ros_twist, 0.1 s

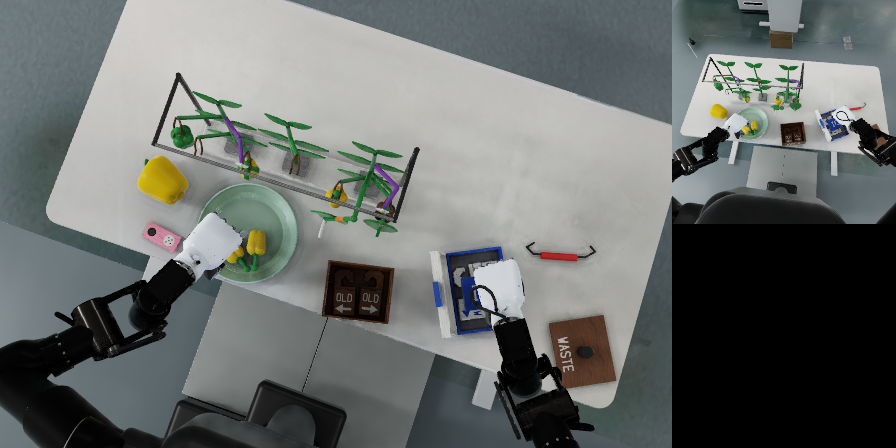R 440 -254 62, -8 15 -99, 89 46 0, 63, tips -27 105 190, -30 187 206, -38 125 157, -59 130 148, -79 136 140. L 342 234 62, -5 -17 -98, 97 -26 0, 50, tips 9 107 197, 10 189 202, 23 127 151, 45 133 146, 66 138 140. Camera 279 -9 1560, 12 5 -99, 35 -94 0

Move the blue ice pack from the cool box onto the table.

right_twist: {linear: {x: -0.225, y: -0.325, z: -0.035}, angular: {x: -0.06, y: 0.00, z: -0.59}}
right_gripper: {position: 0.047}
right_thumb: {thumb_x: 0.000, thumb_y: 0.000, thumb_z: 0.000}
right_index: {index_x: 0.000, index_y: 0.000, index_z: 0.000}
right_middle: {middle_x: 0.000, middle_y: 0.000, middle_z: 0.000}
right_ring: {ring_x: 0.000, ring_y: 0.000, ring_z: 0.000}
right_little: {little_x: 0.000, little_y: 0.000, little_z: 0.000}
left_twist: {linear: {x: 0.000, y: 0.000, z: 0.000}, angular: {x: 0.00, y: 0.00, z: 0.00}}
left_gripper: {position: 0.055}
left_thumb: {thumb_x: 0.000, thumb_y: 0.000, thumb_z: 0.000}
left_index: {index_x: 0.000, index_y: 0.000, index_z: 0.000}
left_middle: {middle_x: 0.000, middle_y: 0.000, middle_z: 0.000}
left_ring: {ring_x: 0.000, ring_y: 0.000, ring_z: 0.000}
left_little: {little_x: 0.000, little_y: 0.000, little_z: 0.000}
